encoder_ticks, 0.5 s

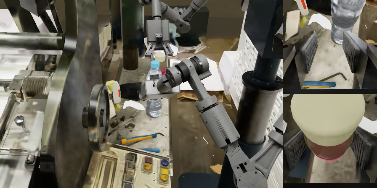R joints -61 85 88 -109 69 104 -44, 364 -66 135, -9 66 -74, 99 12 -1, 51. L joints 60 75 -82 -116 -67 84 20, 394 204 154, 17 -72 -67, -97 -23 0, 34. Camera 381 1021 699, 5 -84 -55, -100 -6 0
1353,3014,3049,807,2836,3226,1543,51,2727,2902,1111,728,1283,3008,2276,34

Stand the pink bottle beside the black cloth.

1346,3021,3035,803,2823,3217,1537,41,2727,2902,1111,728,1283,3008,2276,36
